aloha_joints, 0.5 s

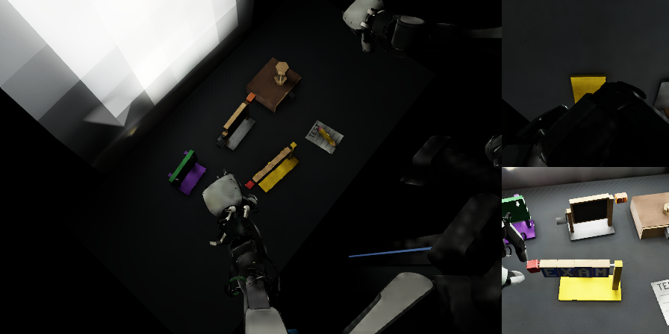R joints 2 -39 45 -61 -65 -13, 410 -369 191, 9 18 -98, 89 -46 0, 30, tips -48 -100 66, -48 -44 71, -30 -74 2, -42 -74 -12, -52 -71 -29. L joints 67 -38 47 -28 -39 55, 384 182 112, -8 -58 -81, 99 -14 -1, 26, tips 11 -95 77, 11 -43 78, 18 -73 14, 36 -72 6, 55 -70 -2. Camera 239 317 1011, 19 -21 -96, -76 -65 0
[1.173, -0.671, 0.817, -0.496, -0.681, 0.964, 0.26, 0.011, -0.095, 0.077, 0.011, -0.043, 0.078, 0.018, -0.073, 0.014, 0.036, -0.072, 0.006, 0.055, -0.070, -0.002, 0.038, -0.683, 0.785, -1.064, -1.143, -0.228, 0.32, -0.048, -0.100, 0.066, -0.048, -0.044, 0.071, -0.030, -0.074, 0.002, -0.042, -0.074, -0.012, -0.052, -0.071, -0.029]

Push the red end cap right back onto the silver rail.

[1.189, -0.666, 0.819, -0.492, -0.701, 0.960, 0.34, 0.011, -0.095, 0.077, 0.011, -0.044, 0.078, 0.018, -0.073, 0.014, 0.036, -0.072, 0.006, 0.055, -0.070, -0.002, 0.038, -0.683, 0.785, -1.064, -1.143, -0.228, 0.37, -0.048, -0.099, 0.066, -0.048, -0.044, 0.071, -0.030, -0.074, 0.002, -0.042, -0.074, -0.012, -0.052, -0.071, -0.029]
